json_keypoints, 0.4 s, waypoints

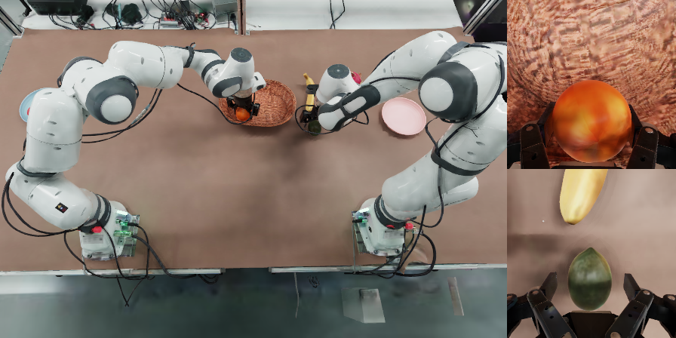R 395 -315 42, 0 -1 -100, 1 -100 1, 84. L 449 -1 50, 0 1 -100, -34 -94 -1, 68. Camera -233 -20 1101, 37 -2 -93, -2 -100 1
{"right": {"points": [395.1, -313.6, 161.8, 394.9, -263.2, 41.1, 395.6, -367.1, 42.5]}, "left": {"points": [448.8, -2.1, 169.8, 433.9, -42.6, 49.5, 463.6, 39.7, 50.0]}}

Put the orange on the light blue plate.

{"right": {"points": [398.8, -310.0, 152.8, 398.1, -258.1, 32.7, 398.9, -362.3, 32.9]}, "left": {"points": [450.0, -2.4, 169.6, 442.3, -24.5, 49.6, 458.4, 20.1, 49.7]}}
